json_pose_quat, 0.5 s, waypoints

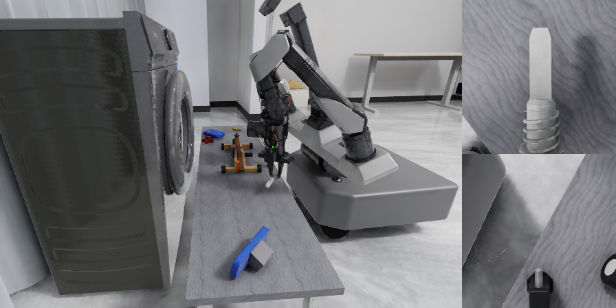R 153 39 384, 1 1 -100, 89 45 1, 34. L 184 218 353, -5 -8 -100, 79 -61 1, 19. Camera 451 1023 770, -12 -92 -37, -99 13 -1
{"right": {"position": [0.153, 0.039, 0.384], "rotation": [0.001, 0.526, 0.850, 0.006], "gripper": 0.034}, "left": {"position": [0.184, 0.218, 0.353], "rotation": [0.027, 0.897, 0.439, -0.040], "gripper": 0.019}}

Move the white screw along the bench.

{"right": {"gripper": 0.036}, "left": {"position": [0.176, 0.204, 0.317], "rotation": [0.029, 0.879, 0.474, -0.044], "gripper": 0.000}}
